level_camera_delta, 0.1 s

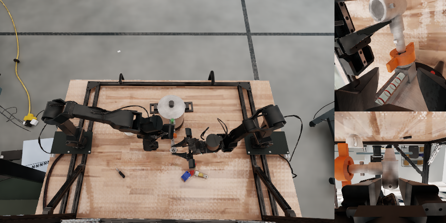R 27 897 247, -99 16 -5, 5 -1 -100, 30. L -17 852 309, 59 80 11, -80 56 20, 40. Camera 1017, -1 89 45, 100 1 0

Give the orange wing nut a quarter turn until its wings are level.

R500500509500499500470 L500500500500500500502
